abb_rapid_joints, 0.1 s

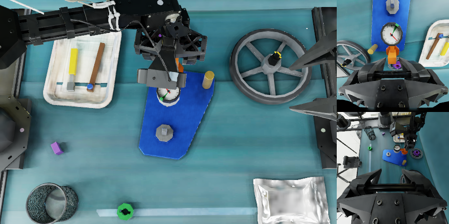R joints -6 -51 42 3 52 -2, 22 -214 295, 6 73 -69, 100 -9 -1, 70. L joints 18 27 -17 0 78 114, 151 -1 132, 0 -2 -100, 14 99 -2, 45. Camera -163 5 775, 28 1 -96, 0 -100 -1
T_ROB_R: MoveAbsJ [-5.7,-50.7,41.7,2.6,51.9,-2.0], vmax, fine, tool0;
T_ROB_R: g_MoveTo 69.6;
T_ROB_L: MoveAbsJ [18.0,27.2,-16.8,-0.2,78.4,114.5], vmax, fine, tool0;
T_ROB_L: g_MoveTo 45.4;

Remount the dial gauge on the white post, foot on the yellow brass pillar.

T_ROB_L: MoveAbsJ [17.9,28.4,-16.6,-0.1,78.1,114.1], vmax, fine, tool0;
T_ROB_L: g_MoveTo 45.1;
